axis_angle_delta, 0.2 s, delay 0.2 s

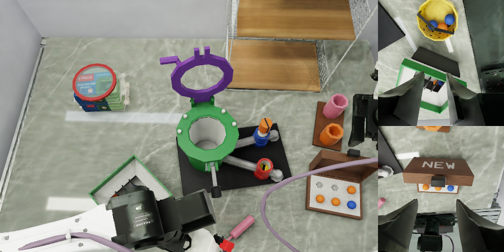R 298 -371 199, 23 -3 -97, -10 -100 1, 56. L 104 67 154, 5 -20 -98, -93 34 -12, 31. Camera 6 -4 869, 43 5 -90, 5 -100 -3

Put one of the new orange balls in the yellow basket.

right position: -3.3 1.8 -0.4; rotation: -0.10 0.16 0.98 23.6; gripper: 4.6
left position: 1.2 2.3 1.7; rotation: -0.57 -0.03 0.82 24.1; gripper: 3.0
